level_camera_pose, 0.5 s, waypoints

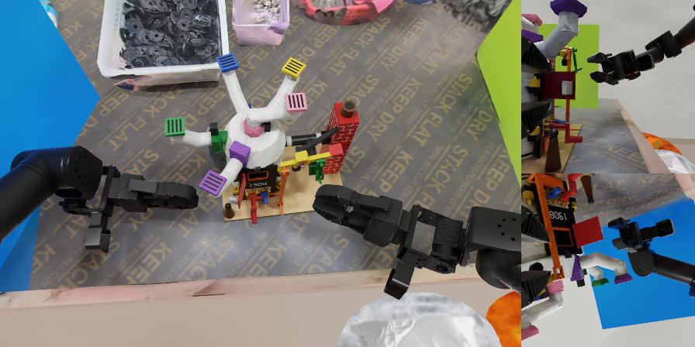R 117 691 270, -92 5 40, 5 -97 24, 30. L -138 745 293, 100 0 -6, 0 100 0, 31. Camera 873, 0 91 42, 100 0 0
R529673317408505540505403524030 L466686323600500494500600500031

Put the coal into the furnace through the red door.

R522678316421488560549429551031 L465686323600500494500600500033
